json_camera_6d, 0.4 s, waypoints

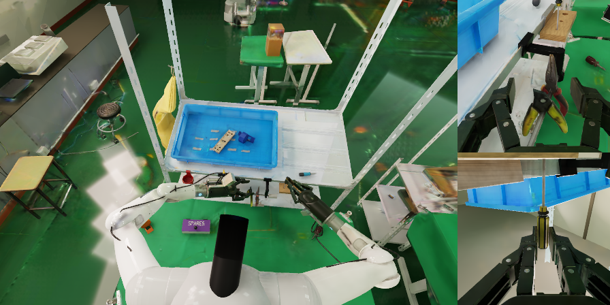R 288 137 1127, -62 -61 50, -79 48 -39, 13. L 108 177 1172, 90 2 43, 26 77 -58, 65. Camera 1281, 3 -65 -76
{"right": {"position": [0.288, 0.137, 1.127], "rotation": [0.007, 0.635, 0.772, -0.788, 0.479, -0.387], "gripper": 0.013}, "left": {"position": [0.108, 0.177, 1.172], "rotation": [0.342, -0.635, -0.693, 0.263, 0.772, -0.578], "gripper": 0.065}}

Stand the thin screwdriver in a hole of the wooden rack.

{"right": {"position": [0.288, 0.143, 1.134], "rotation": [0.006, 0.633, 0.774, -0.788, 0.480, -0.386], "gripper": 0.000}, "left": {"position": [0.108, 0.177, 1.172], "rotation": [0.343, -0.635, -0.693, 0.263, 0.772, -0.578], "gripper": 0.066}}
